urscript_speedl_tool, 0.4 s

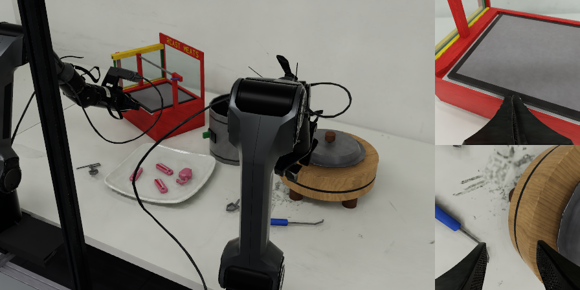R 174 587 922, 17 93 32, 57 -36 74, 45. L -244 625 1331, 46 49 74, 84 1 -54, 0. Camera 711, 0 50 87, 100 0 0

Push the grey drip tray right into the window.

speedl(in_tool([0.003, -0.061, 0.023, 0.24, -0.09, -0.63]), a=5) # right
rq_move(159) # right
speedl(in_tool([0.001, 0.001, 0.000, 0.00, 0.00, 0.00]), a=5) # left
rq_move(255) # left
